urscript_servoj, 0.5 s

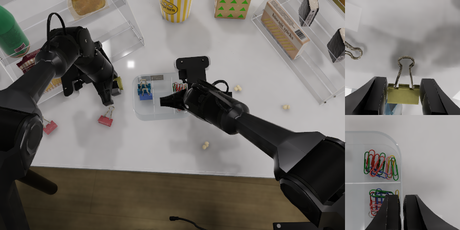R joints 41 114 -76 -26 34 58, 363 -32 44, 42 4 -91, 11 -99 1, 2. L joints -13 123 -87 -14 56 -113, 402 166 35, 7 -23 -97, 96 27 1, 31. Camera 7 6 850, 36 1 -93, 4 -100 0
servoj([0.7155, 1.9906, -1.3256, -0.4564, 0.5947, 1.0049]) # right
rq_move(248) # right
servoj([-0.2238, 2.1392, -1.5148, -0.2462, 0.9840, -1.9651]) # left
rq_move(168) # left

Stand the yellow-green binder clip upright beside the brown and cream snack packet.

rq_move(254) # right
servoj([-0.2146, 2.1113, -1.4924, -0.2538, 0.9686, -1.9443]) # left
rq_move(176) # left
